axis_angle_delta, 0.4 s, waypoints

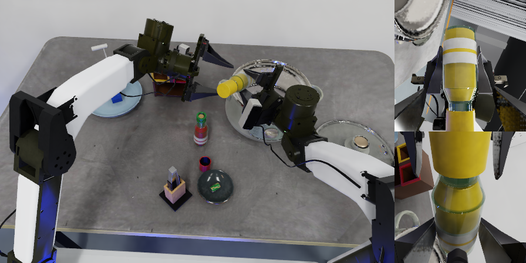R 438 -128 235, 82 56 -9, 28 -25 93, 42. L 415 -76 255, -12 -97 -22, 29 -25 92, 67. Camera -78 -30 726, 58 2 -81, 5 -100 1

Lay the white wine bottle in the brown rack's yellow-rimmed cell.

right position: 0.0 0.0 0.0; rotation: 0.01 -0.13 -0.99 0.1; gripper: 0.0
left position: -0.4 -3.2 -0.8; rotation: 0.55 -0.57 0.62 0.5; gripper: 6.7
